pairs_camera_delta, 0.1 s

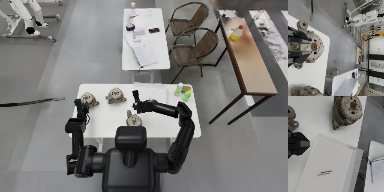R -63 79 1397, -14 -1 99, 97 -22 14, 0. L -506 57 1361, -19 -52 83, 98 -16 13, 19. Camera 1430, 3 -49 -87

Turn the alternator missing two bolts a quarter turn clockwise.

R: position x=-54 y=+21 z=-38 rotation rx=-1.1 ry=-1.3 rz=-2.0 | L: position x=+0 y=+0 z=+0 rotation rx=+0.0 ry=+0.1 rz=+0.0 grip=+1
